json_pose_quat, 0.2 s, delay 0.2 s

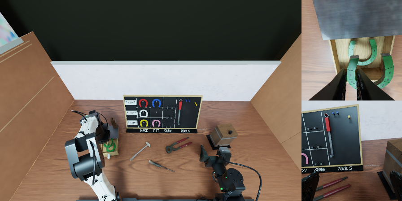R 244 -239 188, 100 5 -9, 4 -99 -10, 94. L 314 385 90, -1 0 -100, 9 -100 0, 11. Camera -44 65 849, 69 3 -72, 2 -100 -2
{"right": {"position": [0.244, -0.239, 0.188], "rotation": [0.048, -0.737, 0.019, -0.674], "gripper": 0.094}, "left": {"position": [0.314, 0.385, 0.090], "rotation": [0.000, -0.999, -0.044, 0.006], "gripper": 0.011}}

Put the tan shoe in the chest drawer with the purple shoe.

{"right": {"position": [0.244, -0.239, 0.189]}, "left": {"position": [0.315, 0.385, 0.056], "rotation": [0.003, -0.999, -0.040, -0.004], "gripper": 0.000}}
